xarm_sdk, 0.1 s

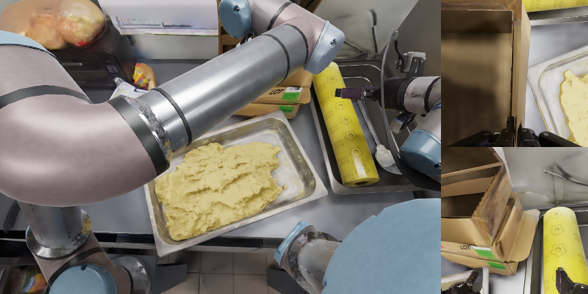R 521 -330 234, 60 37 -71, 23 -93 -29, 87. L 594 -100 230, 5 0 -100, -100 1 -5, 3. Camera 81 2 769, 43 4 -90, 4 -100 -3
right.set_servo_cartesian([520.6, -329.8, 233.5, -157.8, -40.1, -0.5])
right.set_gripper_position(847)
left.set_servo_cartesian([594.4, -99.9, 229.5, -177.1, -0.1, -90.4])
left.set_gripper_position(28)

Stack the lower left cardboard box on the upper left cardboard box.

right.set_servo_cartesian([520.5, -330.0, 233.6, -157.9, -40.0, -0.5])
right.set_gripper_position(850)
left.set_servo_cartesian([594.6, -102.9, 224.5, -177.3, 0.1, -90.3])
left.set_gripper_position(3)
